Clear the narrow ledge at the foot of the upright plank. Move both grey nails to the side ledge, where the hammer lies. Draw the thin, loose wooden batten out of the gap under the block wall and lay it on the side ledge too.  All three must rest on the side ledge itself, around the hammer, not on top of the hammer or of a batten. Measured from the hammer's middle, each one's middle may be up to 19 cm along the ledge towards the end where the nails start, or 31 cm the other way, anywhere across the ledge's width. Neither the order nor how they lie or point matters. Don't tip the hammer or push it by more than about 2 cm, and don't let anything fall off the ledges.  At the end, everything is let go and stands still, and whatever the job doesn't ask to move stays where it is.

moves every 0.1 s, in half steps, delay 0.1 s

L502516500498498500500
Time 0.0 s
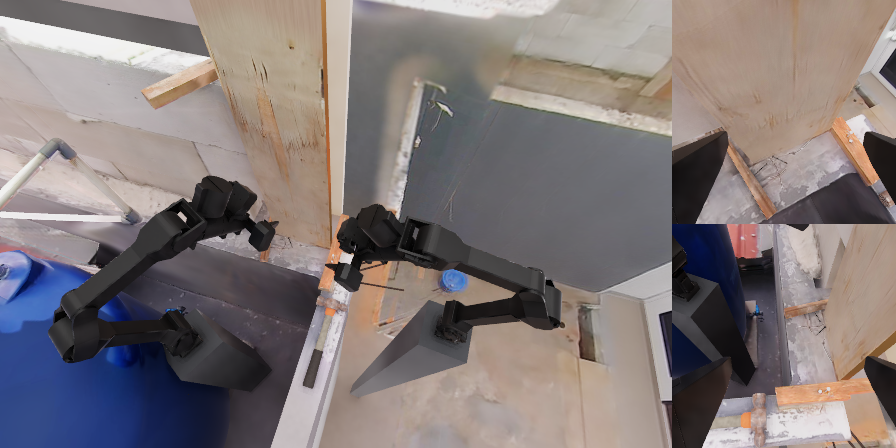C562 R498677328429565527536499593086 L456676353551565556574500433086

L502530500498494502500
L504566501497488505484
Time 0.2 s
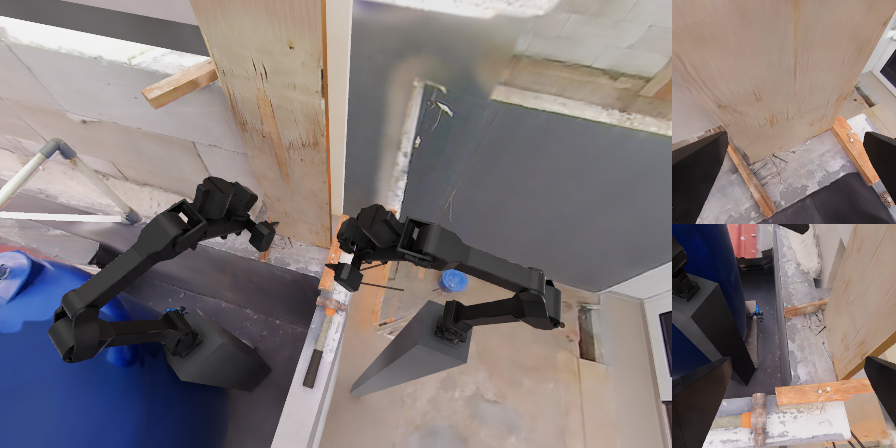C562 R498677328429565527536499593086 L456678353550566556575500433086

L508596500493484505484
L510624500491478506481
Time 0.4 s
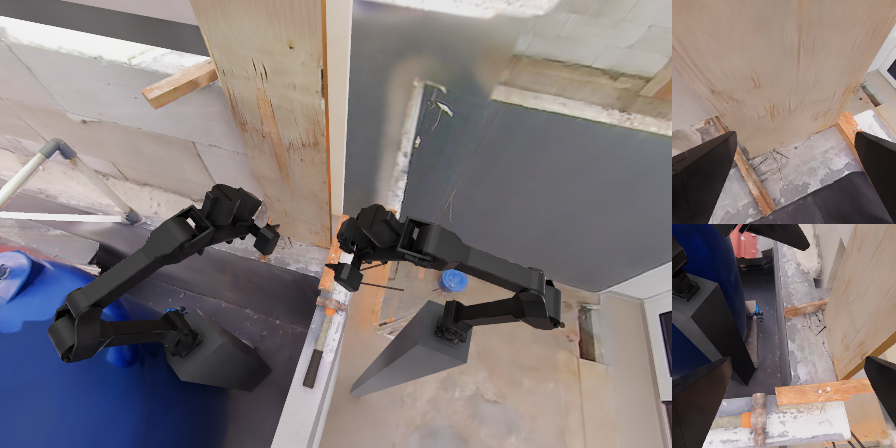C562 R498677328429565527536499593086 L456686353546567558578500437070

L510634500489476506491
L511634502489476506481
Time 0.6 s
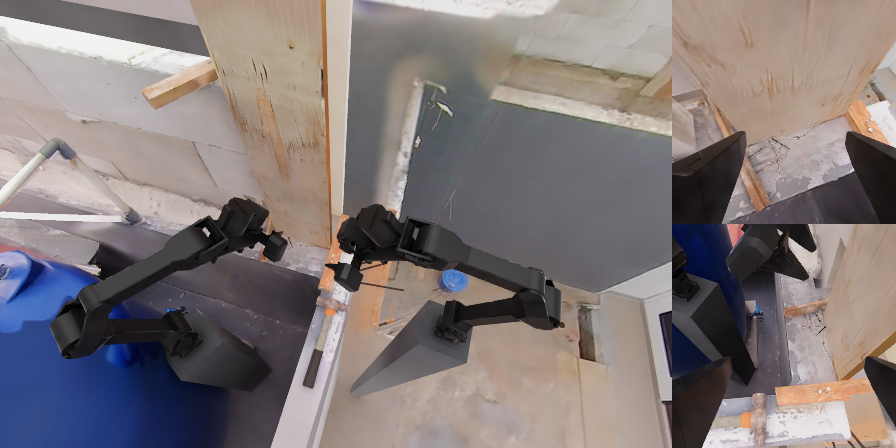C562 R498677328429565527536499593086 L457698353540570559582500443055

L509632504491478506495
L512624510491480506486
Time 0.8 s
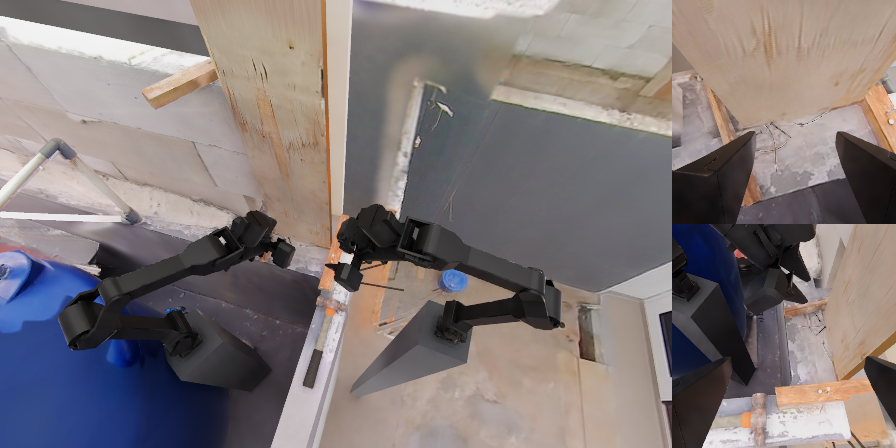C562 R498677328429565527536499593086 L458712353534573559587500450044

L513616514491484504500
L512594520494488501492
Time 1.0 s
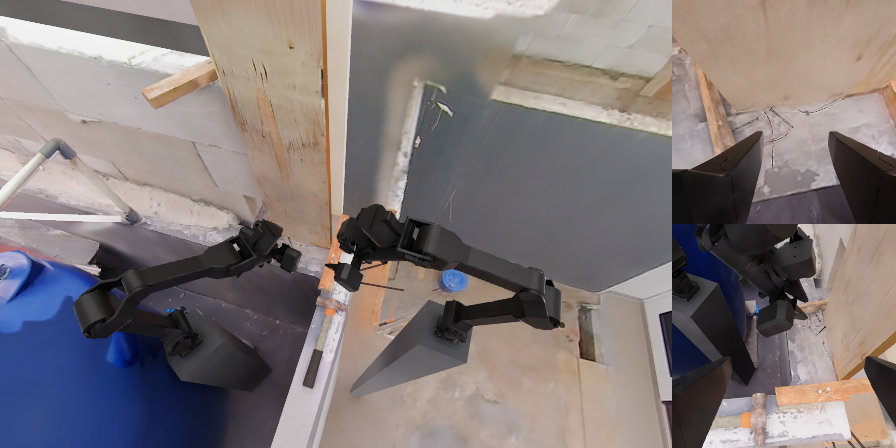C562 R498677328429565527536499593086 L459724354528576559590501456036

L511580524496490503500
L510552520498494502500
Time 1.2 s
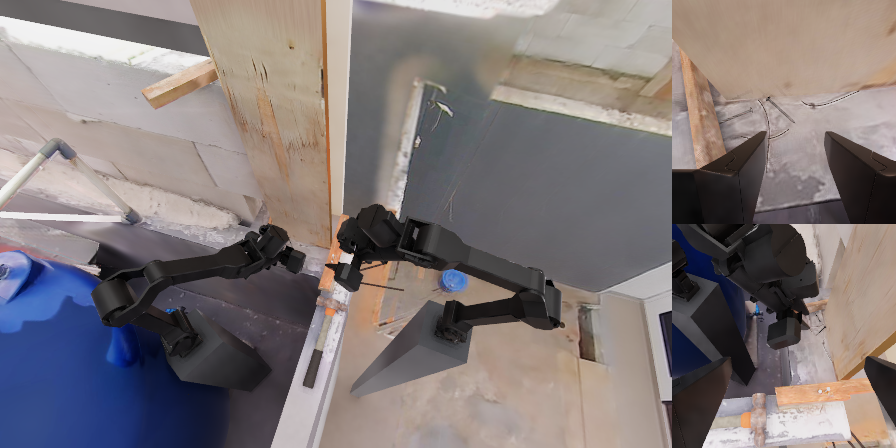C562 R498677328429565527536499593086 L461734356526577558591501459033

L507532513
L504512507
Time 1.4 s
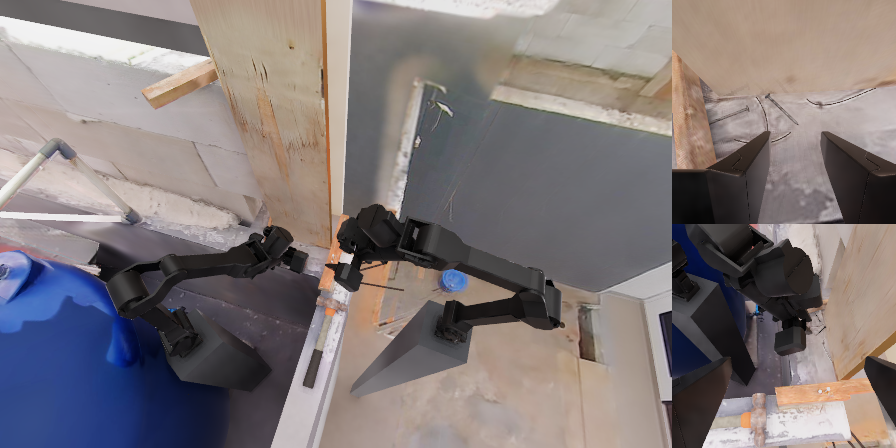C562 R498677328429565527536499593086 L461738358524578559592501461031

L502504502
hold
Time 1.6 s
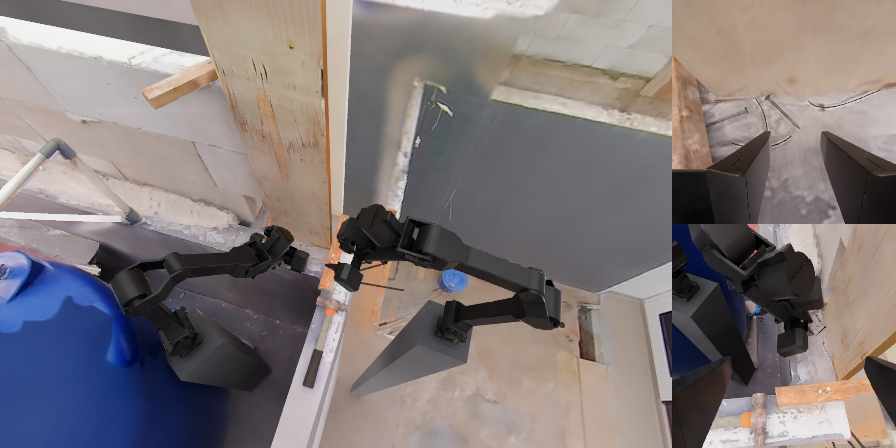C562 R498677328429565527536499593086 L461739358524577559592501462031

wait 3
L502506508500498498500
L501512516504496497500
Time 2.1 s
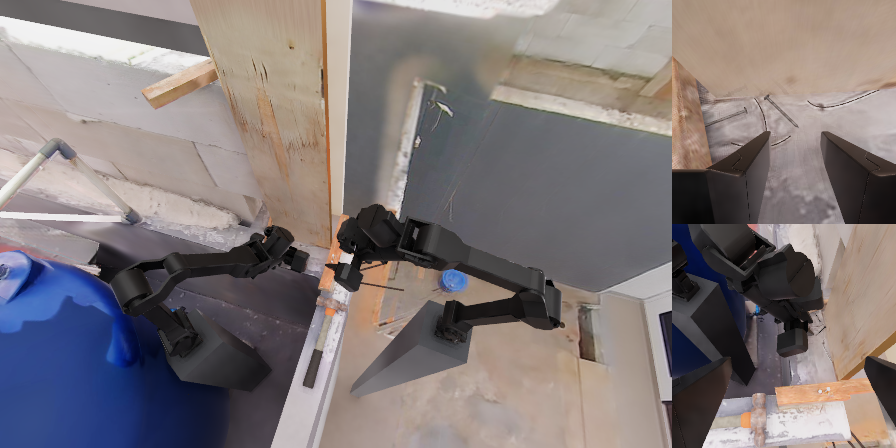C562 R498677328429565527536499593086 L462740359524577559592501461031

L502518522506496497496
L505520526507496496500
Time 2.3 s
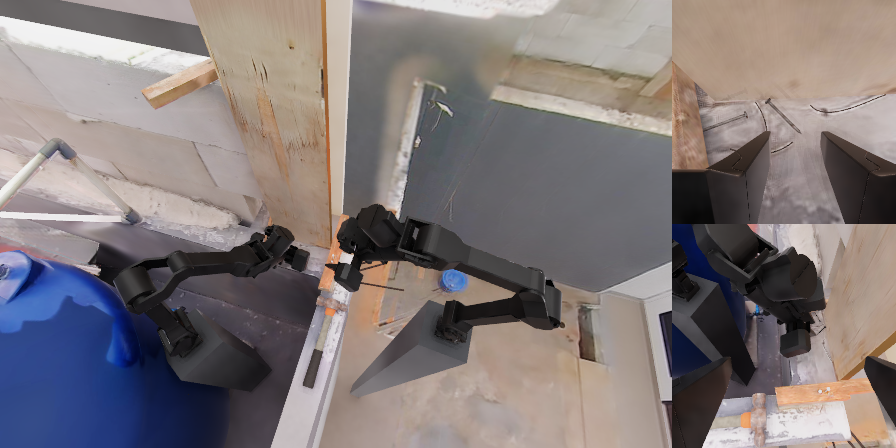C562 R498677328429565527536499593086 L462741360524576560593500463031

L503518518
L502514512
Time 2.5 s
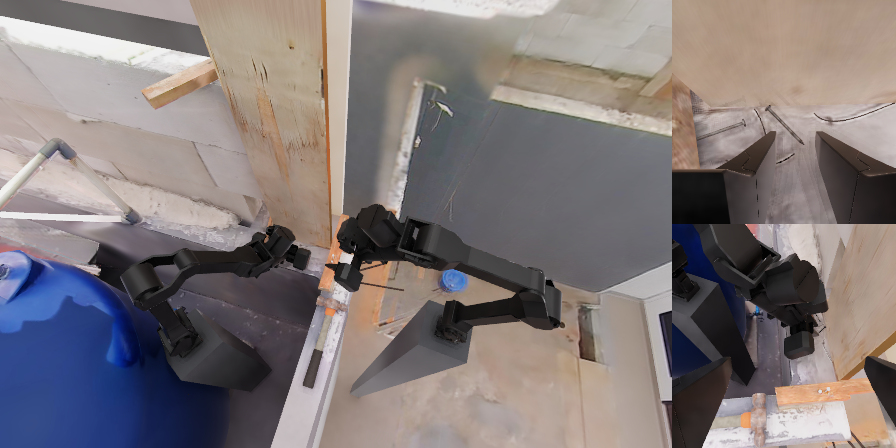C562 R498677328429565527536499593086 L462743363524575562593500464025

L501512506
L501510504
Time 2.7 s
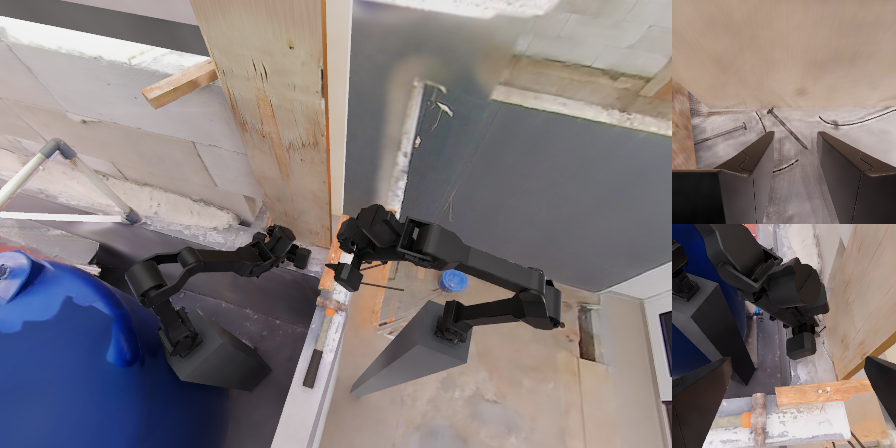C562 R498677328429565527536499593086 L462745363524575562593500464026

L502504502
L500504502
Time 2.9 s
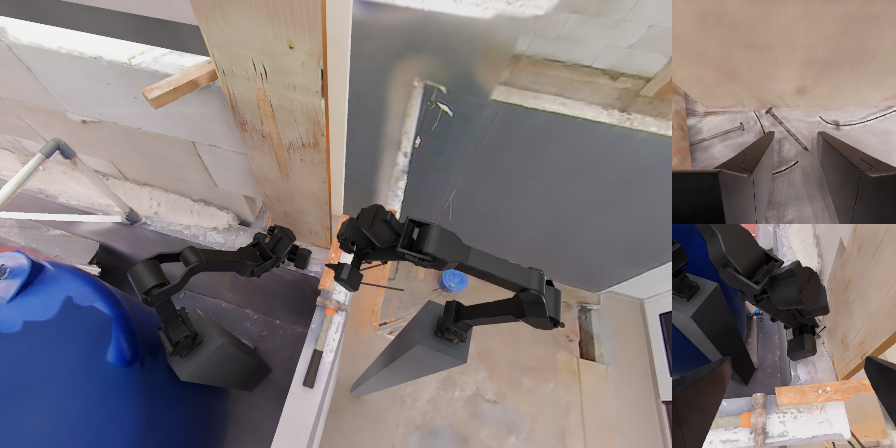C562 R498677328429565527536499593086 L463745364524575562593500464026

hold
hold
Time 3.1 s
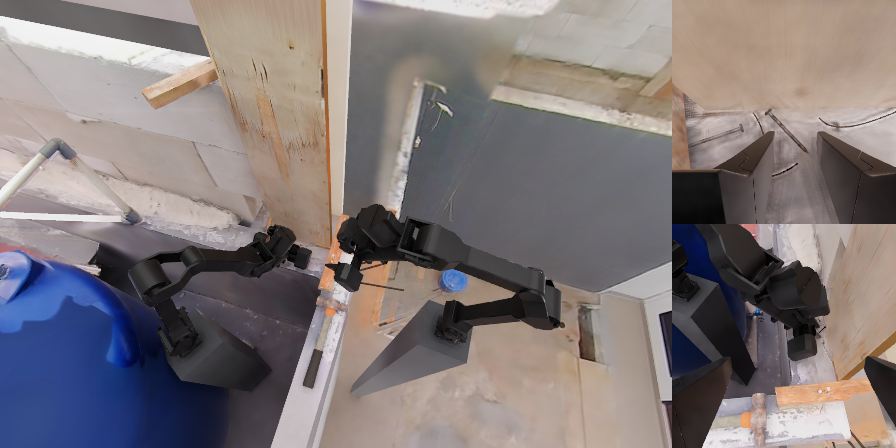C562 R498677328429565527536499593086 L463745364524574563593500464026

hold
hold
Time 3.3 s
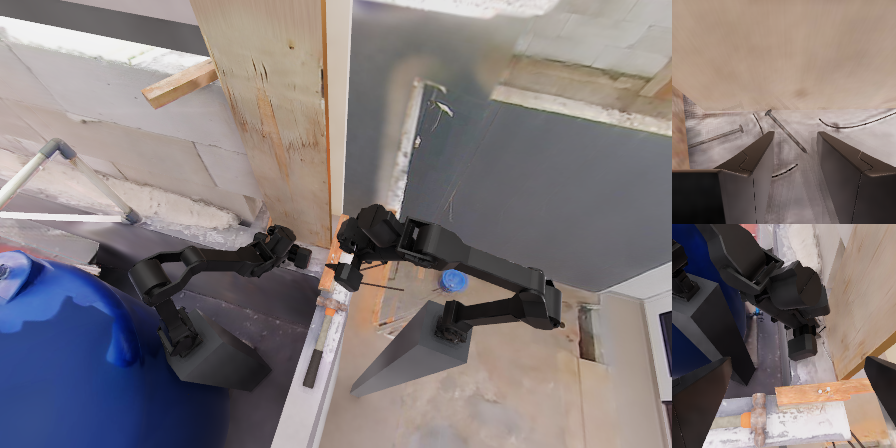C562 R498677328429565527536499593086 L463745364524574563593500464026

hold
L494500499500500500488
L487502498500500500488
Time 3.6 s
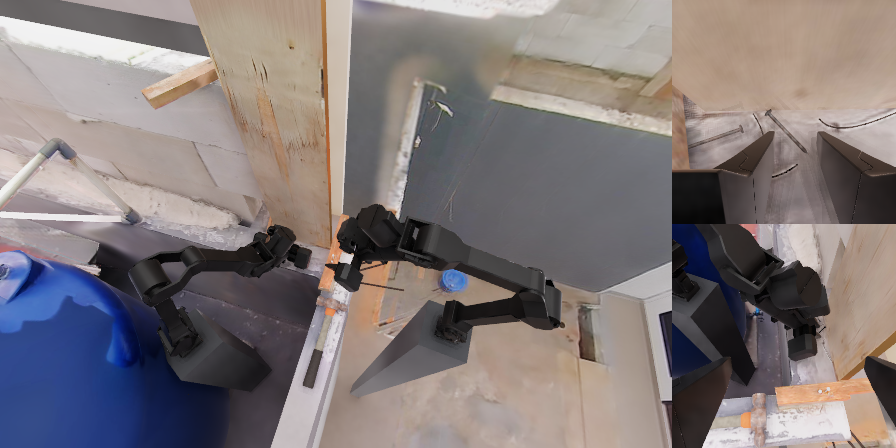C562 R498677328429565527536499593086 L463745364524574563593500464023

L489502498500500500480
L494502499500500502490
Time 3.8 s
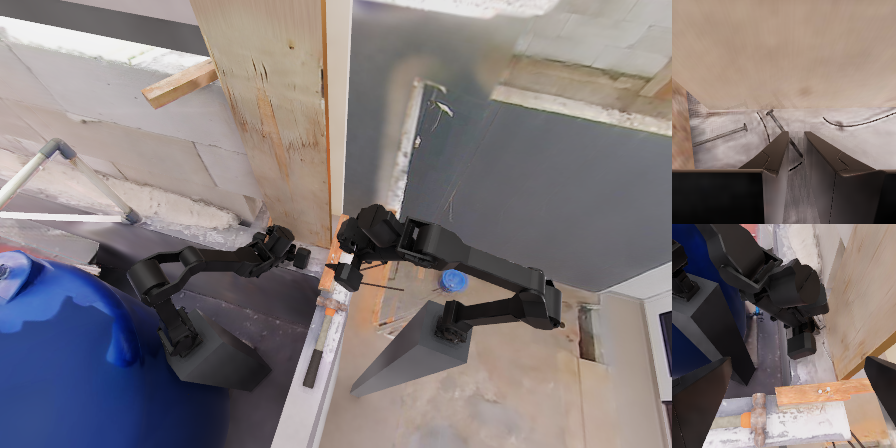C562 R498677328429565527536499593086 L462745364524574563593500464006

hold
hold
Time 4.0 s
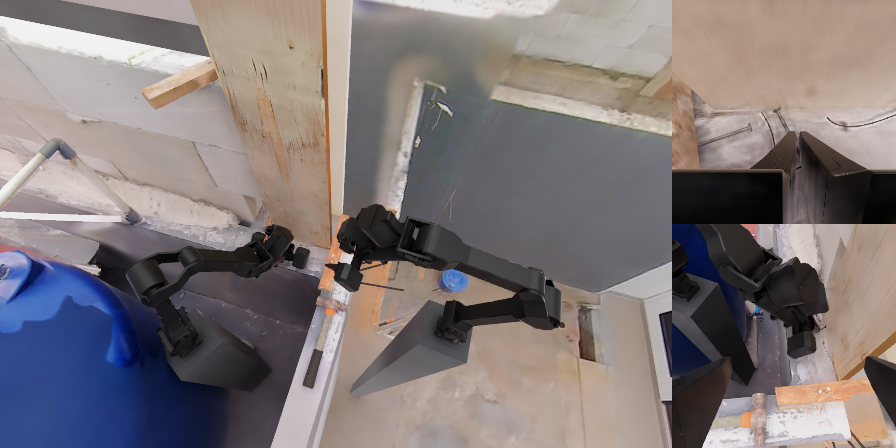C562 R498677328429565527536499593086 L461745364524574563593500464001

hold
hold
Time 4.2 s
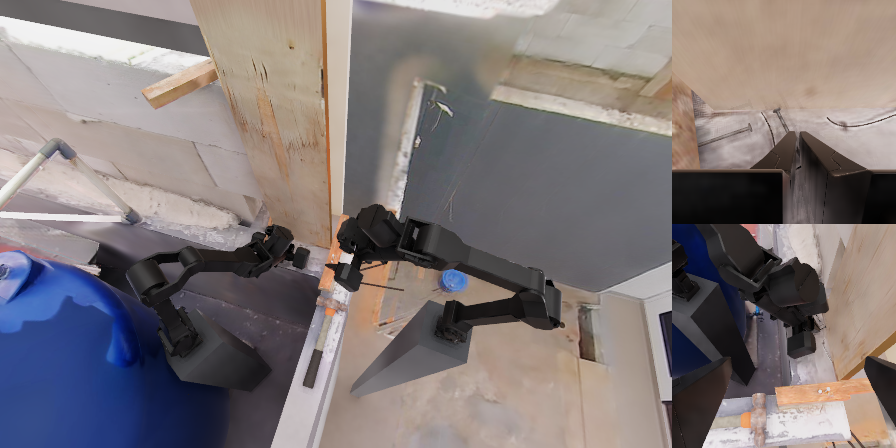C562 R498677328429565527536499593086 L461745364524574563593500464001

L496494493
L496486489
L493472485
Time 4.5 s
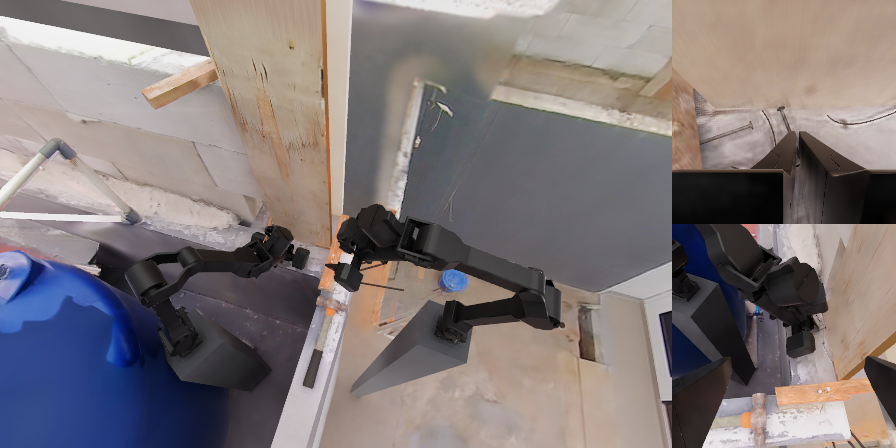C562 R498677328429565527536499593086 L461745363524574563593501464001

L495460483
L495466487
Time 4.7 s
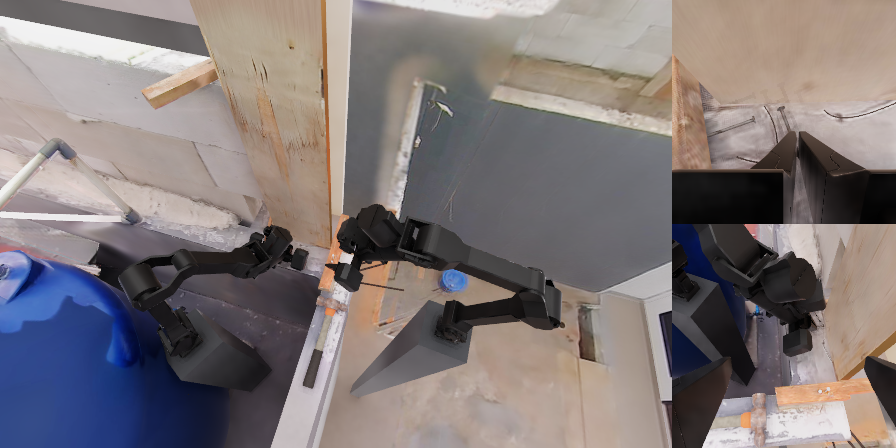C562 R498677328429565527536499593086 L460742362524575562593501464001

L498476492
L500488498
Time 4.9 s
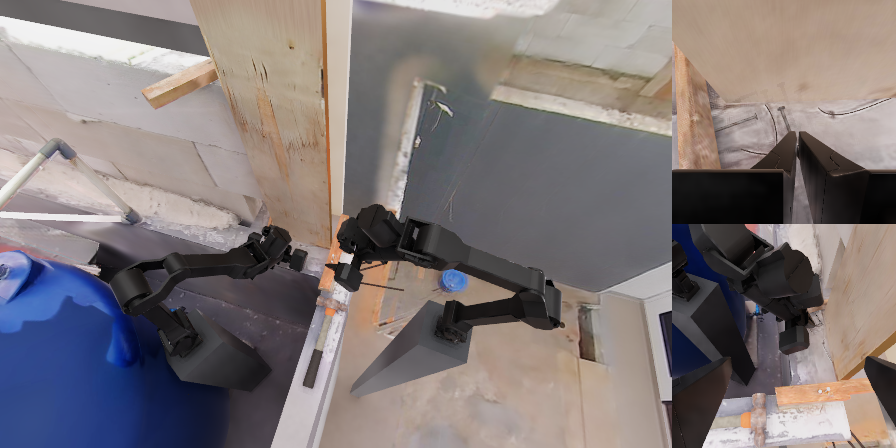C562 R498677328429565527536499593086 L460739360524575562593501463001

L500494500
hold
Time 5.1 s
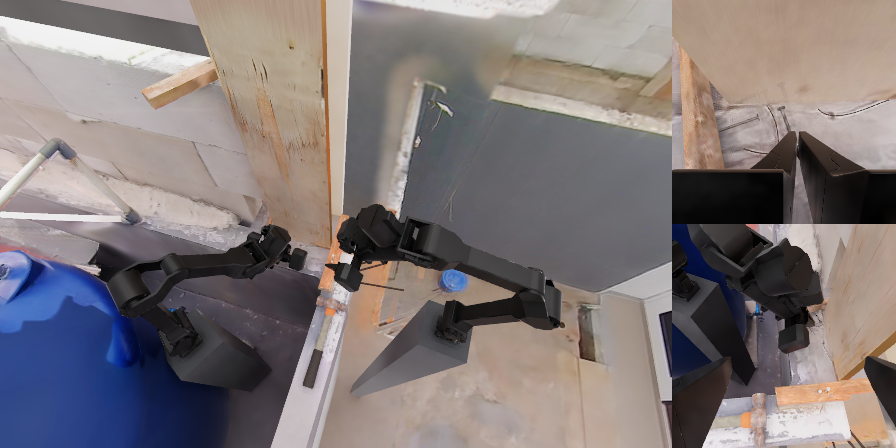C562 R498677328429565527536499593086 L460738360523575562593501464001

hold
L498488492500502498499
L497478482500506498499
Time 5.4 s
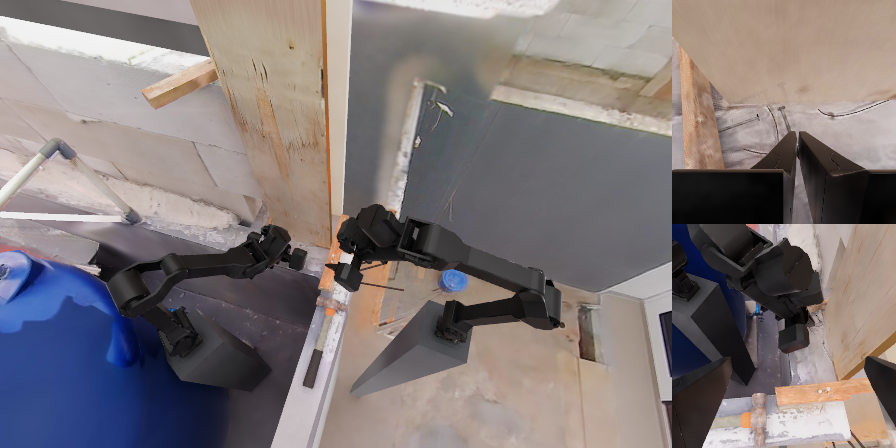C562 R498677328429565527536499593086 L460738360524575562593501464001

L495458456500518500499
L495444434500526500499
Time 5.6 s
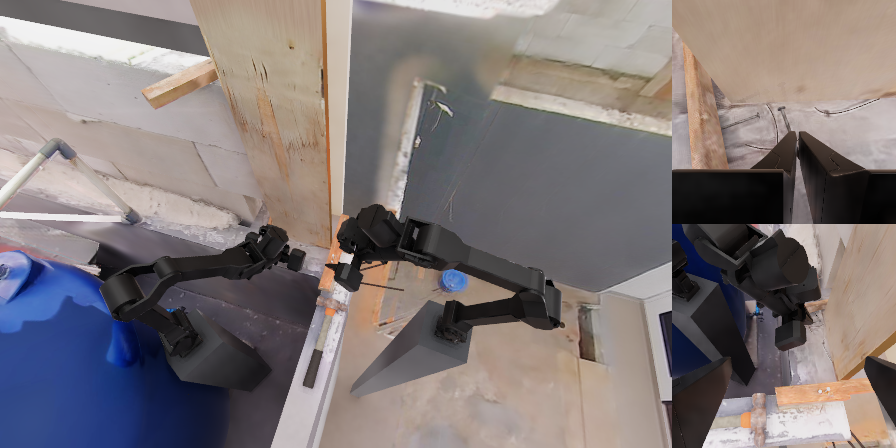C562 R498677328429565527536499593086 L459735358526574562592500461001

L505454401500540500499
L515468381502548500499
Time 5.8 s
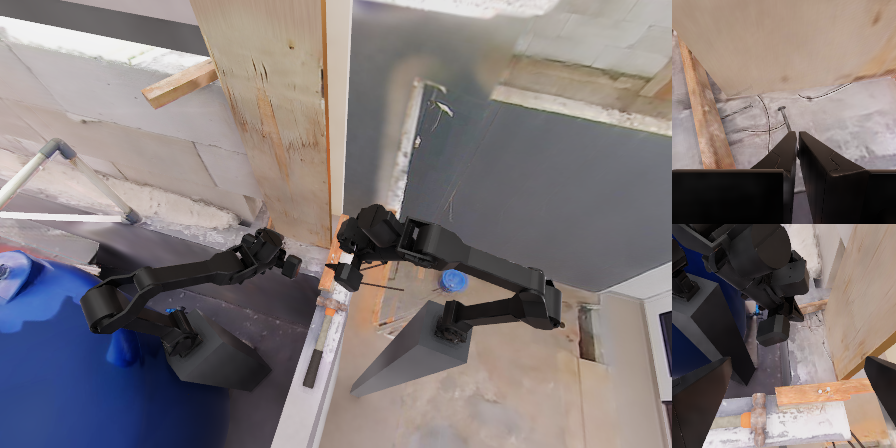C562 R498677328429565527536499593086 L459729350532574558587500451001

L526486371500554500499
L528496370500556500499
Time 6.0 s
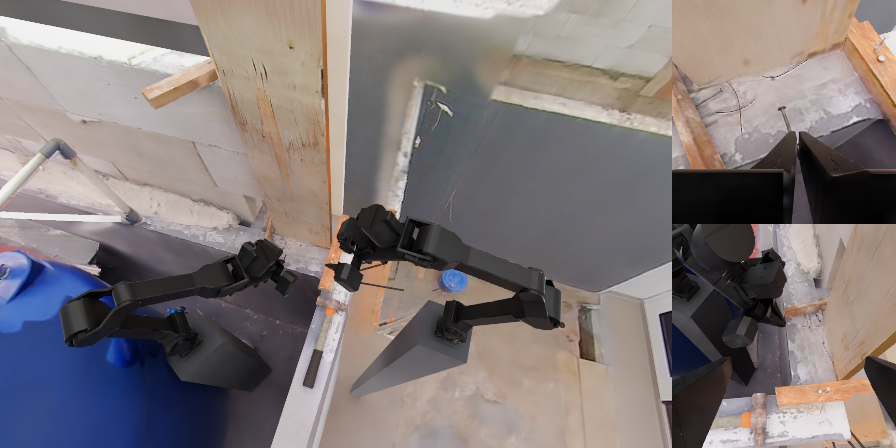C562 R498677328429565527536499593086 L461727337542574552577500436001

L530500370500556500499
L530500370500556498499
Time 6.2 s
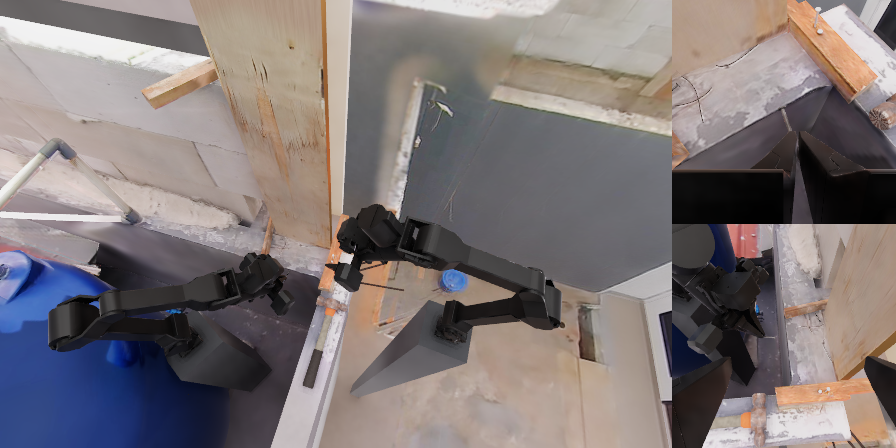C562 R498677328429565527536499593086 L464727324551574543563500423001

L530500370500556498499
L530500370500554500499
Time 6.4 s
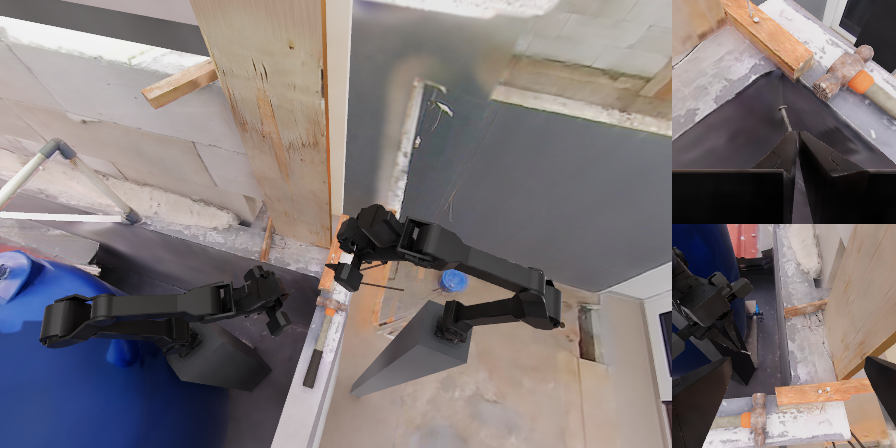C562 R498677328429565527536499593086 L466727311559574532547500412001

L530500370502554500499
L528500370500556500499
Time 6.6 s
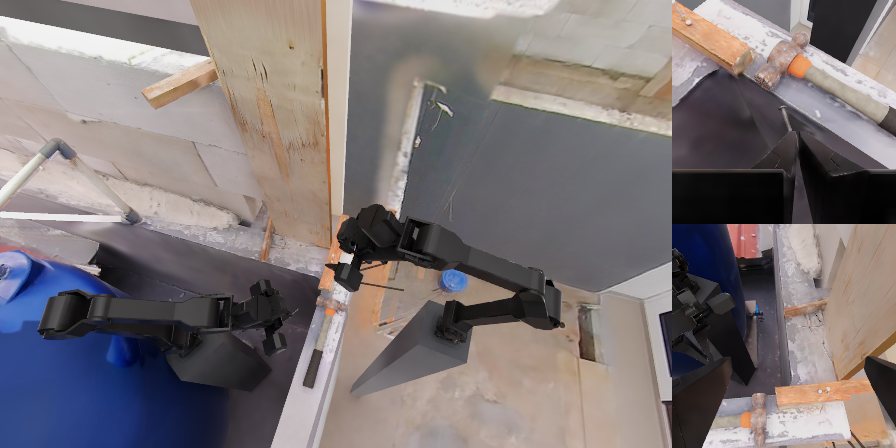C562 R498677328429565527536499593086 L469727298564574520529500404001

L528500370500556498499
L528500370500556498499
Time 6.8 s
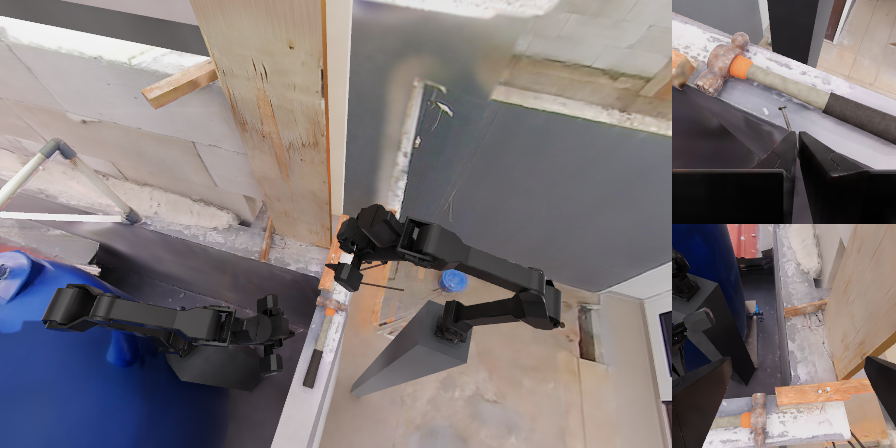C562 R498677328429565527536499593086 L472727285566574507510500401001

L526508375500552500499
L526516381500550500499
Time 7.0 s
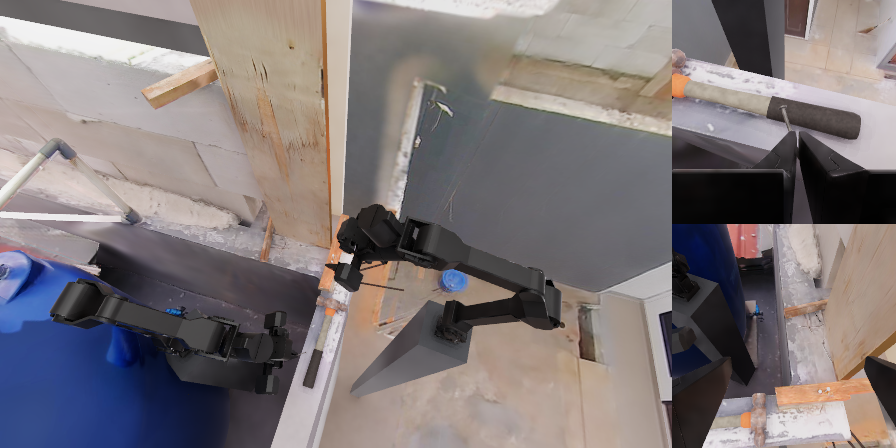C562 R498677328429565527536499593086 L475727273567574494491500400001

L517540399500542500499
L512558416500534498499
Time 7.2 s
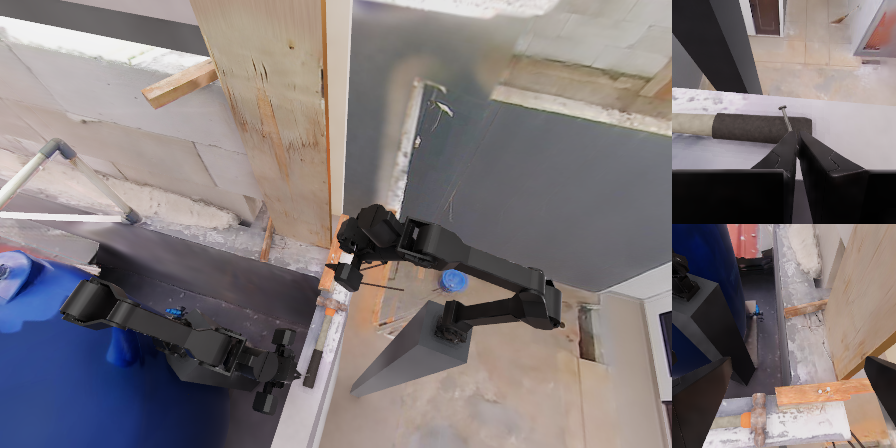C562 R498677328429565527536499593086 L477730261564575483475500403001

L505564442500522500499
L502560459500516500499
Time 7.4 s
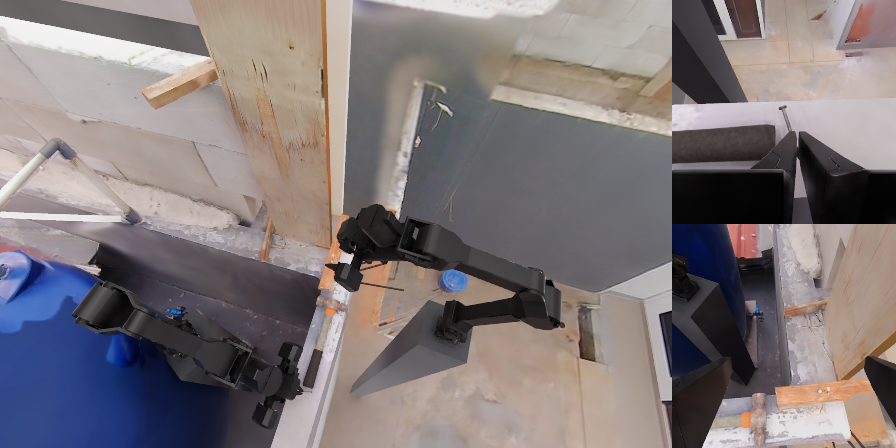C562 R498677328429565527536499593086 L478736254563574476465500406001

L502544477500508500499
L500530490
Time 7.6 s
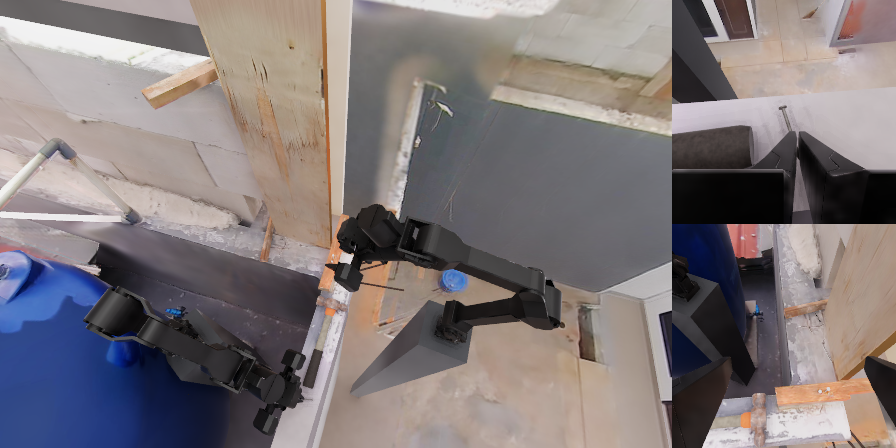C562 R498677328429565527536499593086 L478742250561575474460500408001

L502512498
L500504500
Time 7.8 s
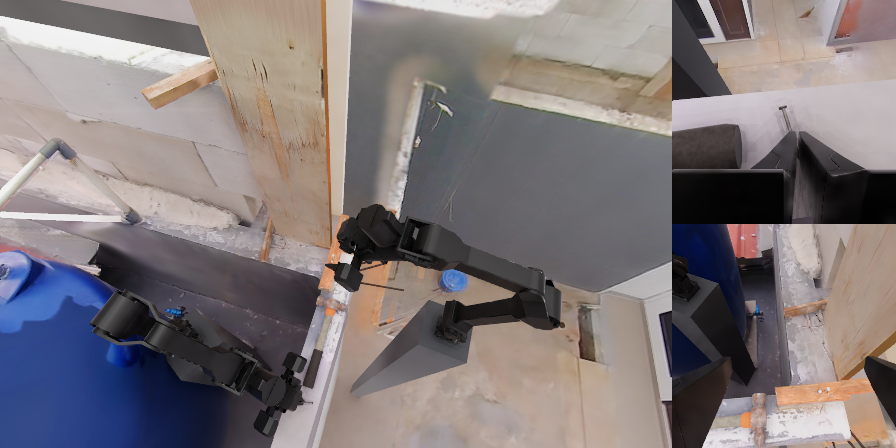C562 R498677328429565527536499593086 L478745249561575473459500409001

hold
hold
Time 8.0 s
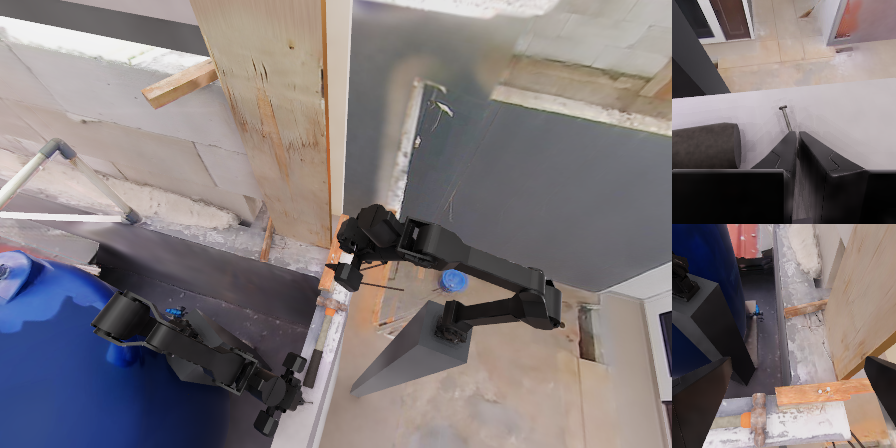C562 R498677328429565527536499593086 L478745249561575473459500409001

L502498500500500498514
L502498500500500498512
L498500500500500500511
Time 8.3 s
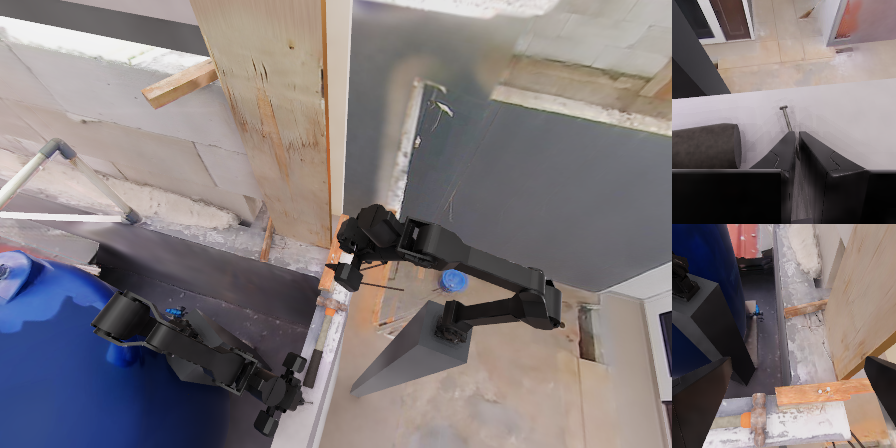C562 R498677328429565527536499593086 L478745249561574473459500409009

hold
hold
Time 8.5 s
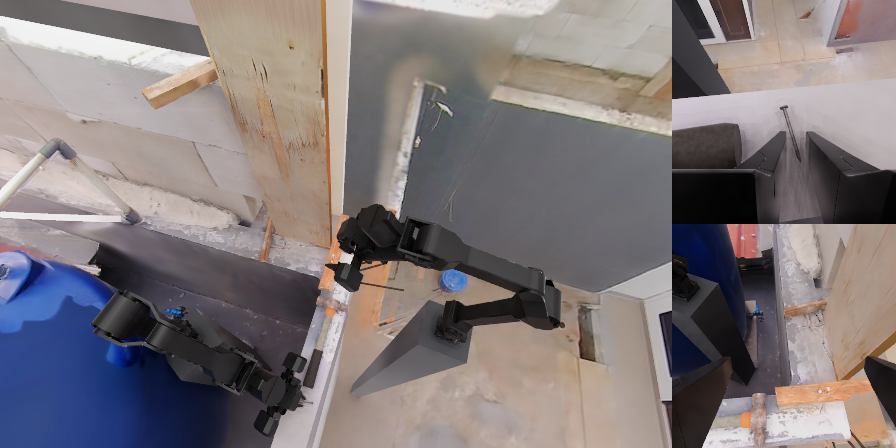C562 R498677328429565527536499593086 L478745249561574473459500409012

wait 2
L498488502
L496476503
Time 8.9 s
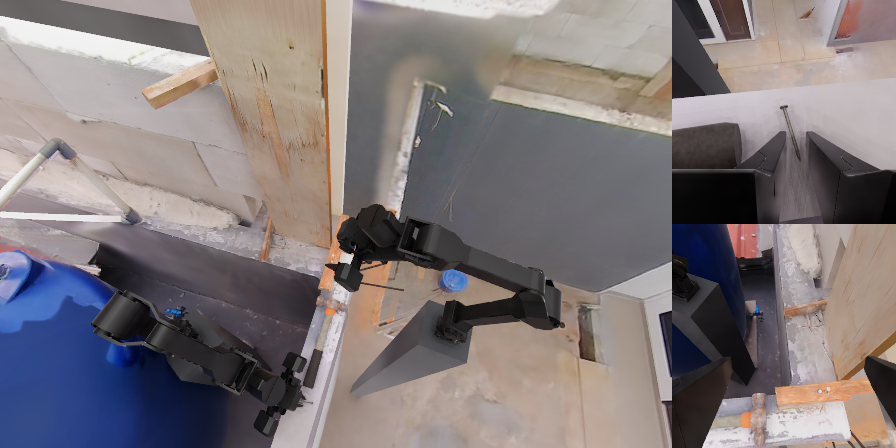C562 R498677328429565527536499593086 L478744249561574473459500409012

L492446510500498500500
L487422517500496500500
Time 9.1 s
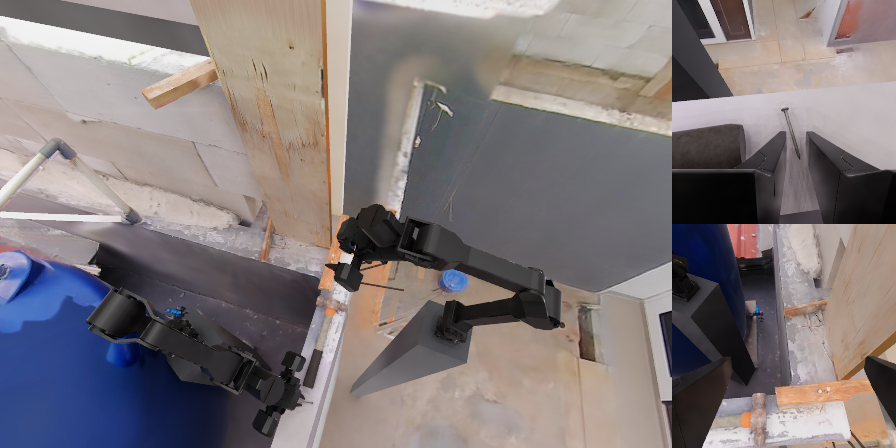C562 R498677328429565527536499593086 L477741250561574473460500408012

L480422543500484502500
L474432564501472504500
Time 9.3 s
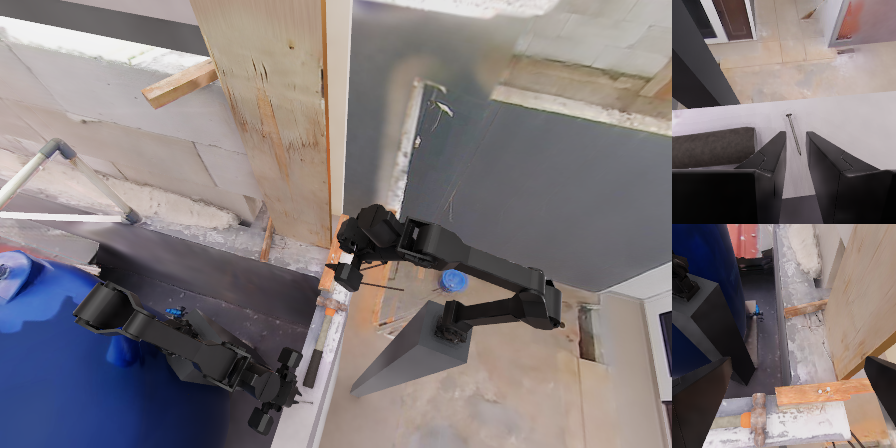C562 R498677328429565527536499593086 L476733252562574474462500408012

L466462596502456508505
L463482613502446508505
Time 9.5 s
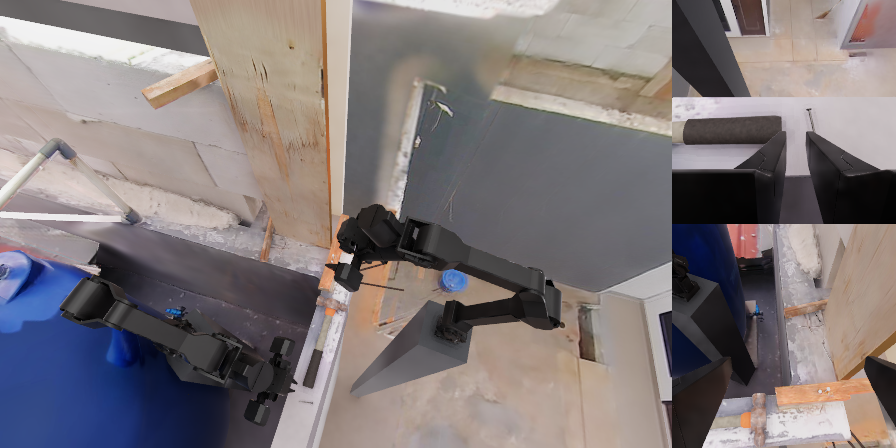C562 R498677328429565527536499593086 L473727260563576482473500404013

L459496624502440508506
L459496624502440508500
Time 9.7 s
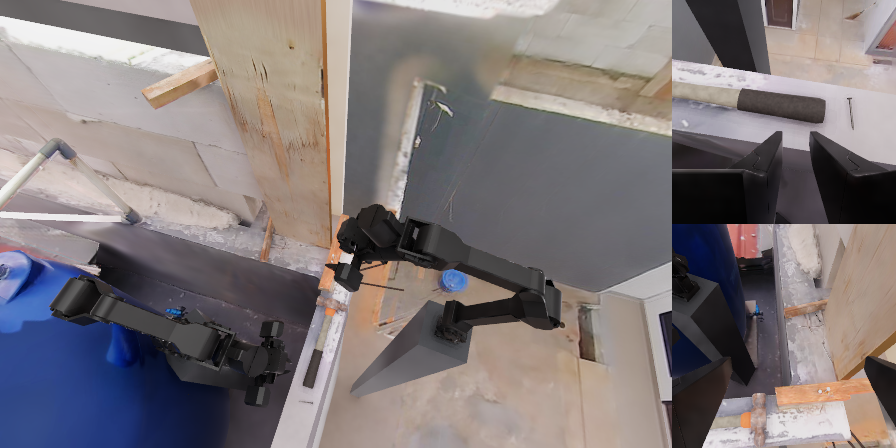C562 R498677328429565527536499593086 L469725272563577495492500400017

L459500624500440508506
L459500624498440509500
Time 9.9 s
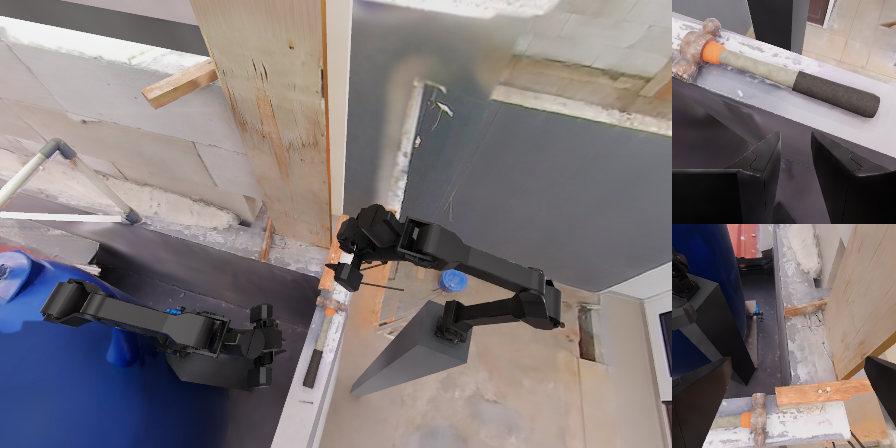C562 R498677328429565527536499593086 L465725284561579508513500401020

L459498622497440507506
L459498622497440507500
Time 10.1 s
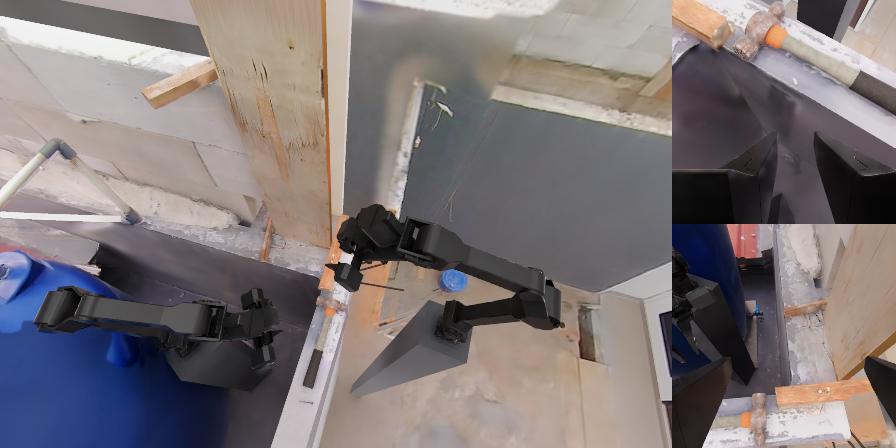C562 R498677328429565527536499593086 L461725296555581520534500406023

L459498622495438507506
L459498622495440507500
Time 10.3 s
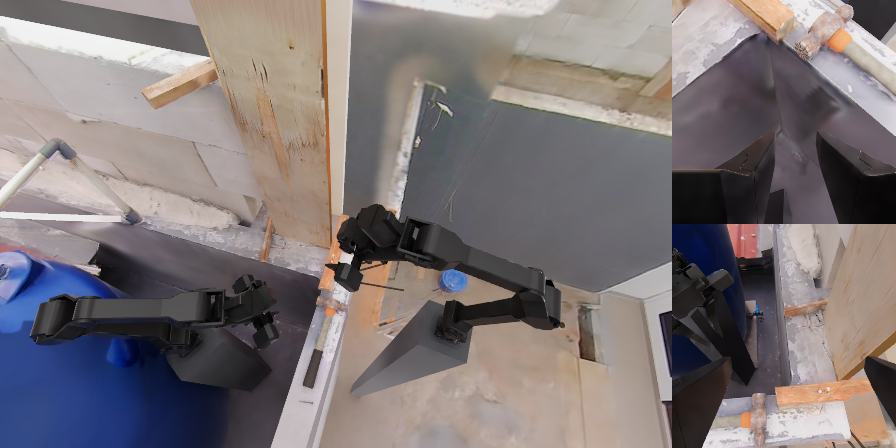C562 R498677328429565527536499593086 L457725309548582530553500415026

L461498622495440505506
L459498622493440505500
